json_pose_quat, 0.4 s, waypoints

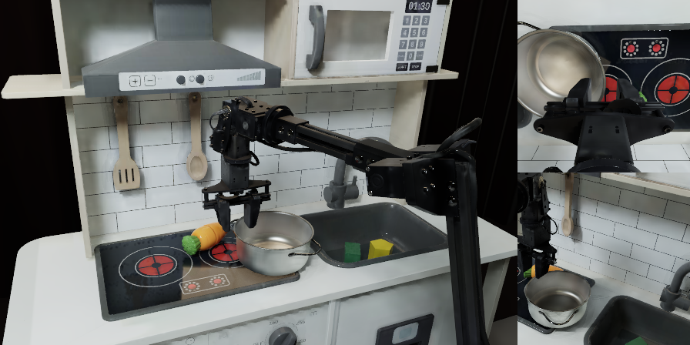R 343 109 81, 1 -1 -100, 7 100 -1, 31. Camera -194 333 385, 84 -40 -37, -42 -91 3
{"arm": {"position": [0.343, 0.109, 0.081], "rotation": [0.004, 0.036, 0.999, -0.004], "gripper": 0.031}}

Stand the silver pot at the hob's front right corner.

{"arm": {"position": [0.343, 0.109, 0.050], "rotation": [-0.001, 0.036, 0.999, -0.002]}}
